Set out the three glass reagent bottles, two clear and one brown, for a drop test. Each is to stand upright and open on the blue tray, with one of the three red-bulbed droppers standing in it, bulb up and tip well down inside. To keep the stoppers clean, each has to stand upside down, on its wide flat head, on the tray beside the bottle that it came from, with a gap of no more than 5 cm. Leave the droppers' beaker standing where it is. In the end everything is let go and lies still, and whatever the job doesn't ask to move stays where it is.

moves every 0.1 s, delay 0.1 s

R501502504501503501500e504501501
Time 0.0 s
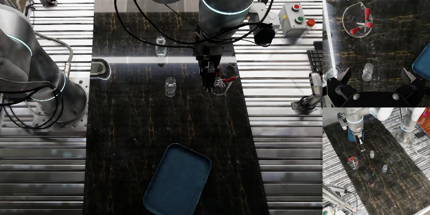C569 R527664343501600501497499600096e420514333

R503506515504510504500e516503503
R507513530508520508500e533507506
R513517546512528512500e548512510
R518520561514532516500e559517514
R523520572514534520500e566524517
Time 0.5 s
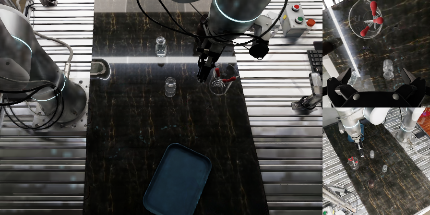C569 R528670358490598517532487594096e432517336

R526519581513533522500e567529520
R528517584512530522500e564533523
R526513582511526521500e556535523
R523510571509521519500e547533521
R519508555507514514500e535528517
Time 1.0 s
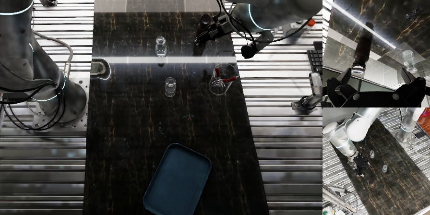C569 R536676398471582549581494558096e459530344

R514506533504508508500e522519512
R508504513501503503500e510509506
R504501502
hold
hold
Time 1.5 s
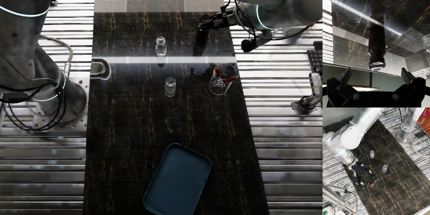C569 R541678410469577556587500549096e468537349

hold
R496522508e508508506
R487561522e521522517
R476575526e526528521
R472551516500499504500e517519514
R486518505
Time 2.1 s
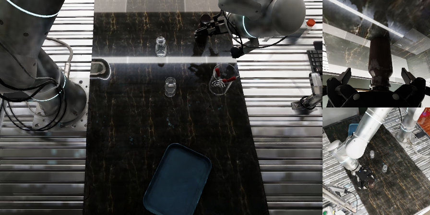C569 R537696417469577556587499549096e473543353

R502501499
R503499499
R502499500
R502499500
R502499500
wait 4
R500499499500500500460
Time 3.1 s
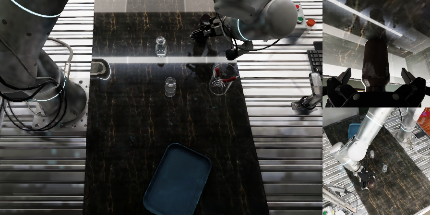C569 R536698417469576556587500549096e474544354

R500499500500500500460
R500499500500500500460
R499500500499500500460
R499500500499500501460
R499500500500499500460
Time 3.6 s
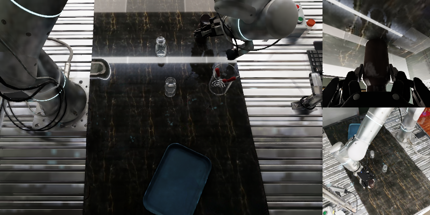C569 R536698417469577556588500548053e474544354

R499500501500499500460
R499501501500500501460
R501495501500500500460
R504490501501500499490
R504467501
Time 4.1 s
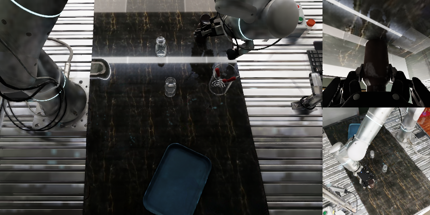C569 R537697417469577556587500549052e473543354

R503448501
R506436501
R507435500500500497490
R506436499
R505436500
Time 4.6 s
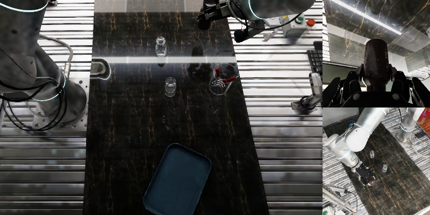C569 R536674418469577556587500549052e464534350

R502436500
R500436498500500500490
R502458498
R506481499
R502497498
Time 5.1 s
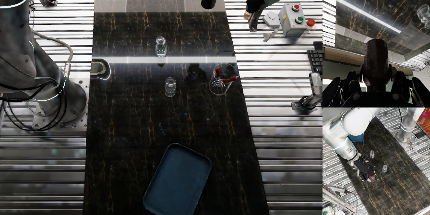C569 R536650418468577556587500549052e454526346

R500500498
R500500498
R500500498
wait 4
R505502491500503500490e498499498
R519507468500513499490e493495494
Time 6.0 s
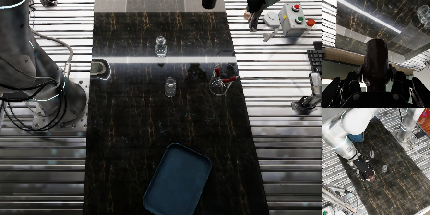C569 R536649417469577556587500549052e453526346

R537514431499527498490e485491487
R546520387498540498490e478486481
R543523348498551499490e472484478
R520516391498534500490e480490485
R505516377499537500490e477489484
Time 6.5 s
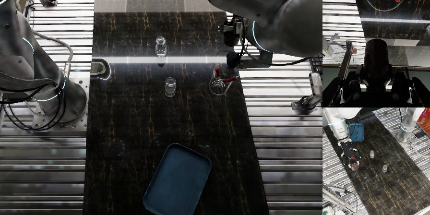C569 R555656375505578562600497495052e445522340

R496515352501549499490e469487482
R488514377500537500490e477490485
R467516372501539501490e474491485
R452517373503546500490e470490485
R455516401501534501490e477493488
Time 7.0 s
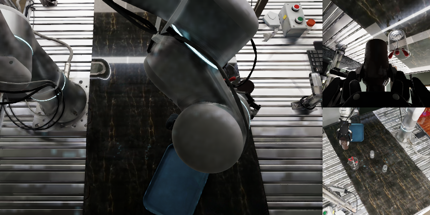C569 R552662317545577546575496434052e435517333

R446517418502530502490e478494490
R449515435503529501490e480495491
R450514442503524501490e483496492
R473507476502511501490e491498496
R493502495
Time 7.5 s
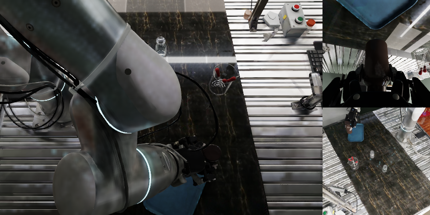C569 R529669281560577523535500407052e425515328

hold
hold
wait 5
R500507500e510502500
R500527501500499500490e533509501
R498552501e560519500
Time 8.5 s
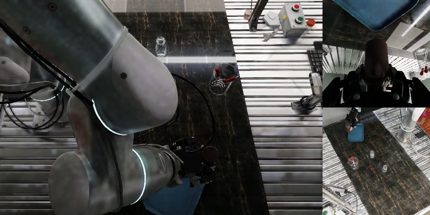C569 R529671281561576522535499406052e428516328

R495570497500501503490e576529496
R493571495500501504490e572534492
R493554495500501503490e552528491
R495528496e526515494
R497510498
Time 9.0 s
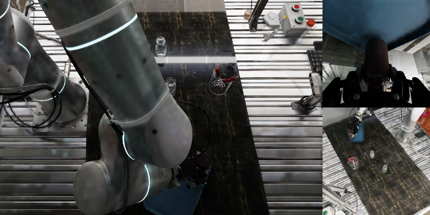C569 R528696281561576522535499406052e453526326

hold
hold
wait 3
R500500500500500500515
R500499500500500500515
R500498500500500500515
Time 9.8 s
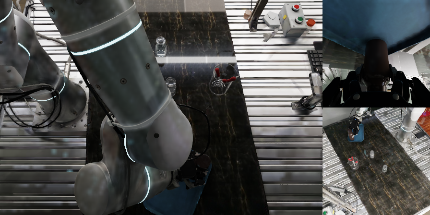C569 R528697280560577522534500406055e455527325

R500497501500500500508
R497497496502501498500
R492498491503502496500
R487500484502504495500
R486502484502505496500
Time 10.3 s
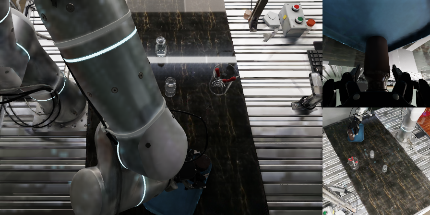C569 R528695279564573523534500406066e454527323

R489500492505503492500
R493498496506501487500
R492497495507502485500
R494496499507502484500
R496494502507501483500
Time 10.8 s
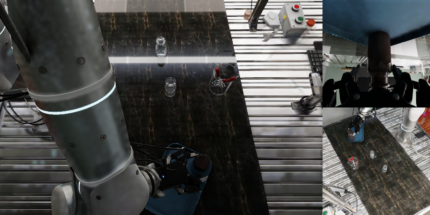C569 R527691278579554528534500406066e455532310

R497494503508500483500
R496496499508501484500
R495498497508501485500
R496496500508501484500
R498494501508500483500
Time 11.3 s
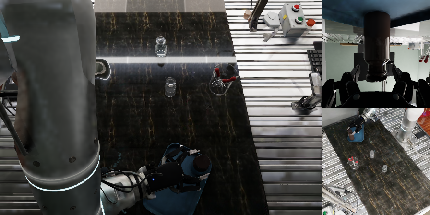C569 R528684280592522533534500406066e458546289

R498493502508500482500
R499492501507500482500
R498500501505500491500
R499506501503500498500
R500502501
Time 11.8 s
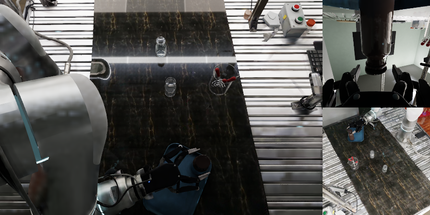C569 R528680280594495534534500406066e458563272

hold
hold
hold
hold
R500500500500500500460
R500499500500500500460
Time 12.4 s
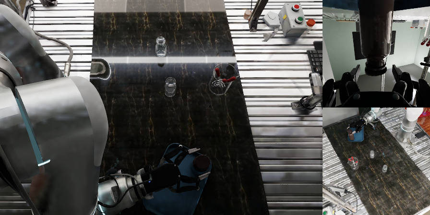C569 R528680280594494534534500406065e458564271

R500499500500500500460
R500499500500500500460
R500499500500500500460
R500499500500500500460
R500495500499500500460
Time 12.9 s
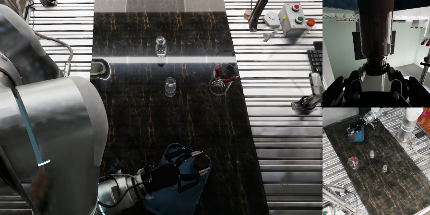C569 R528680281594494534534500406044e458564271

R501491499
R502484498
R502479499
R487476502497500507490
R472476505494500515490
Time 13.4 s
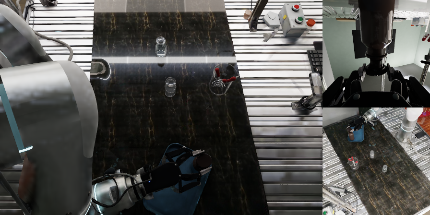C569 R528674281594497535535501406044e455556276

R467470503492501517490
R470465502491501516490
R471457503491501515490
R472447503491501514490
R489455503474493497490
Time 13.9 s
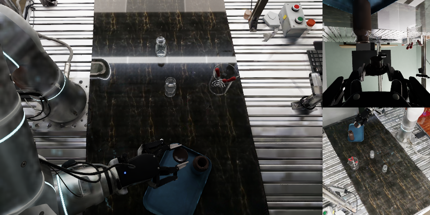C569 R509666283588534534535504406044e435524303

R504469504457483482490
R502492503455481482490
R501499502456482483490
R501500501456482483490
R500500500456482483490
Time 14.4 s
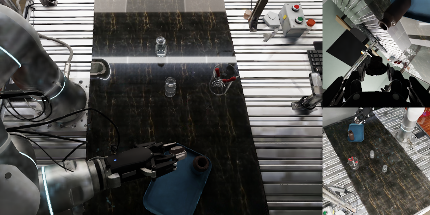C569 R508657284588536532548430447044e418515315

R500501499456482484490
R500501499456482484490
R501500499456482483490
R500500499456482483490
R500500499456482484490
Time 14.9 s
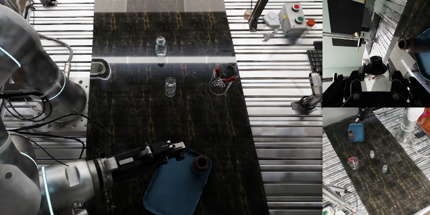C569 R508657284588536533524409535044e417515315

R501501499456482484490
R501499499456482483490
R501499499456482483490
R501500499456482483490
R501499499456482483490
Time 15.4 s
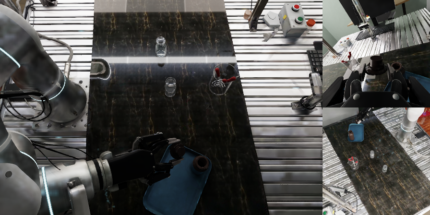C569 R508657284587536533478468592044e417515315

R501499498476490490490
R501500498495498498490
hold
hold
hold
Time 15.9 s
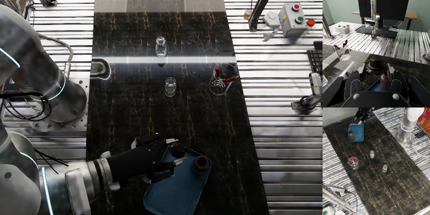C569 R508657284587536533465500594044e418516315

hold
R501503498e504501498
R503512496e516505490
R506526493499500501490e532512480
R507541491e547521469
R507553492501499503490e556531460
R505565492501499503490e560541454
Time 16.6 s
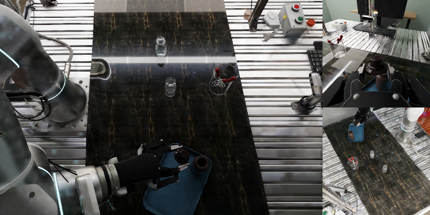C569 R511666281588536532465502594044e429522307

R504571495e559550451
R501573499503500502490e553556451
R498570503503500502490e545558455
R496563504e535555462
R496550506502500501490e525546471
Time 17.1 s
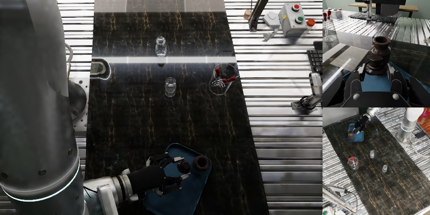C569 R514696278587536532465502594044e452543286

R496532505e515531481
R497516503e507516490
R499504500
hold
hold
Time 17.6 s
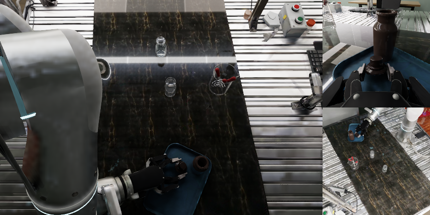C569 R513707280587537533465500594044e458554280

hold
R500499500500500499514
R500499500500500499514
R501498500500501500514
R502497500500501500508
R503488500500500499500
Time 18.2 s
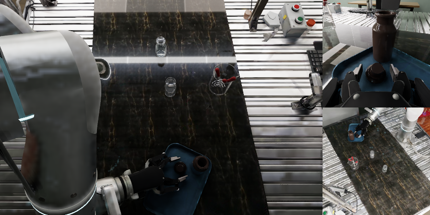C569 R513707279588536532465500594057e458553280

R503480499
R503467499
R502458499498500499500e484465526
R503453499e480462530
R502453499
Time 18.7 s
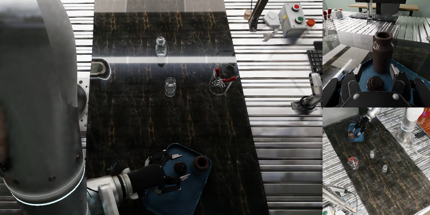C569 R514696279588535533465500594058e454545285

R499455499499500499520
R497456500500500500520
R498473500500500500519
R502486500
R500498501
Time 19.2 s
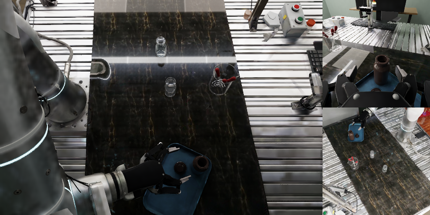C569 R513678279587536533465500594078e442529298

hold
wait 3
R501502510500497501500e501500501
R503507537501486502500e506503500
R504513570502473502500e512508498
R502515595502462502500e518513496
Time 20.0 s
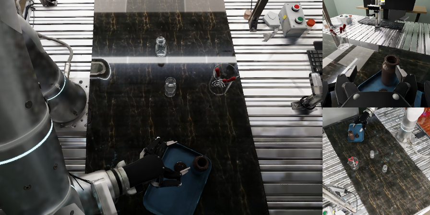C569 R512679289582538544453499589078e443530298

R495514607502456501500e521515496
R490509607503453499500e522516496
R487505598503455497500e521517495
R488501581503460495500e519515496
R491498561503469495500e514512497
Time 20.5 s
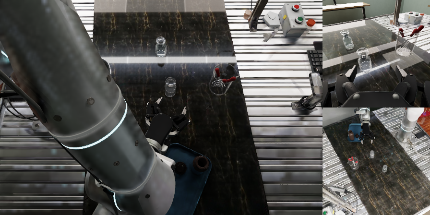C569 R504685335531537588406496534078e451536297

R497497538502481496500e509508498
R501498518501492498500e504504499
R501499505
hold
hold
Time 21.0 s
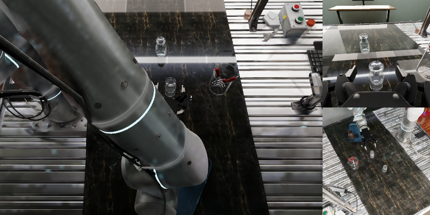C569 R503684348511534593401500512078e455540296

hold
R503519508e513513495
R504553524e535536489
R498563534e542544488
R492538527502498502500e527530493
R495512511
R502502500
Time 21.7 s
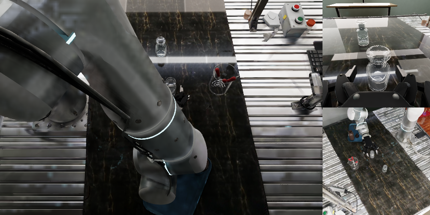C569 R503702356511534593401500511078e466550293

hold
hold
hold
R500500500500500500460
R500499500500500500460
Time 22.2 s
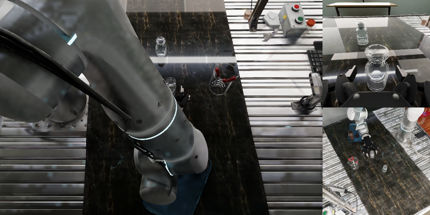C569 R503702356511534593401500511077e466551292

R500499500500500500460
R500499500500500500460
R500499500500500500460
R500499500500500500460
R502495499500500499460
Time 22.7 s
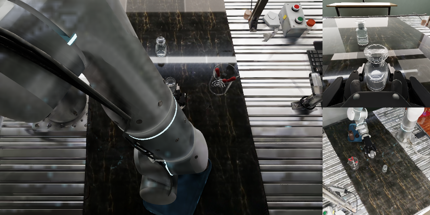C569 R503702356511534593401500511045e465550293

R503490498
R503468498499501499490e473474502
R502449499e460460508
R501435501500500498490
R498434503501499499490
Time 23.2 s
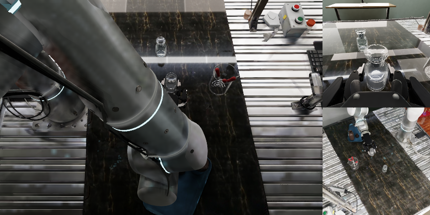C569 R504689355511535593401500512045e457541294

R498459501
R500484499
R499498500
hold
hold
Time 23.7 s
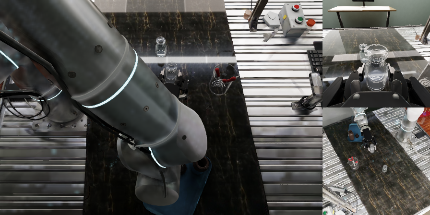C569 R504676356511535593401501511045e447532300

hold
R501500497500502501490e500500500
R506502488499507502490e499498503
R514504474498514503490e497495506
R520506457496521504490e495492509
R524506440495526504490e492490512
R526503425495531504490e490488513
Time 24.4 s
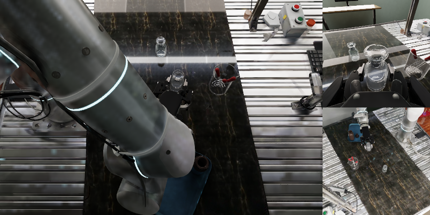C569 R510677345529537588406497533045e445530302

R527498412495535503490e488487513
R523491402496538501490e485486514
R518484396497539499490e484486513
R510480393498538498490e483487512
R502475397498536496490e482488510
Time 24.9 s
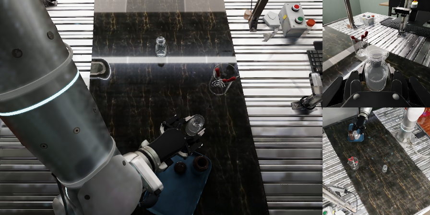C569 R524672302574541554442497581045e439524308

R496473405499532495490e483489509
R491475421500527495490e485491507
R490480439500521496490e488493506
R492487463500513498490e492495505
R496494484500506499490e496498503
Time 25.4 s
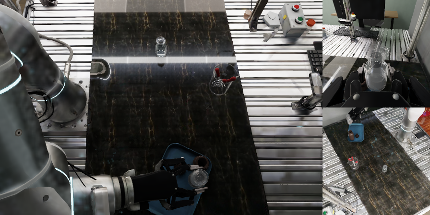C569 R522661265593535515484500599045e433520311

R499498495
hold
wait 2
R501504499e505503497
R503518498499499501490e520511489
R503538497e539523478
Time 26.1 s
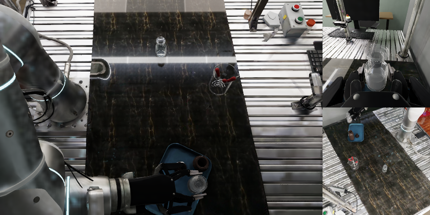C569 R522661262593534512487500599045e434521310

R502557497e553537467
R498572499501499503490e558549459
R494579502502500503490e555556456
R492575504e546558458
R489564506503500502490e534552465
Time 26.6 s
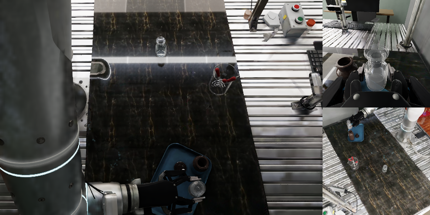C569 R524686261594533512487502599045e455538296

R491544505e521536476
R495523503e509518489
R499507501
hold
hold
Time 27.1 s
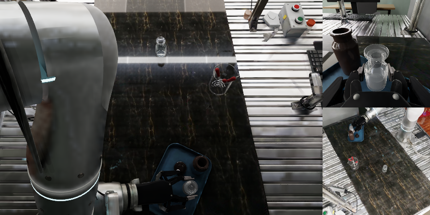C569 R521700262593534513487500599045e463551287

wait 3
R500500500500500500516
R500500501500500500516
R500499500500501500516
R500497500500501500509
R495498498501501497500
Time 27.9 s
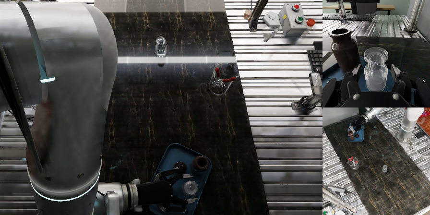C569 R521700262593534512487500599061e463552286

R491500495502502494500e504519484
R486506492502503495500e506523481
R490498496502501491500
R498483500502500485500
R500479500502500482500
